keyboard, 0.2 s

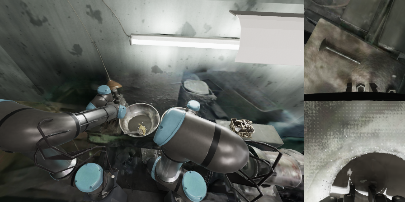R 271 865 494, 0 100 0, -99 0 -11, 23. L -288 829 579, 0 100 0, -38 0 93, 30. Camera 847, 2 73 69, 100 -2 0

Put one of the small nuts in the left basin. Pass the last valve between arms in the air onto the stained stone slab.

R> x2 L> x3
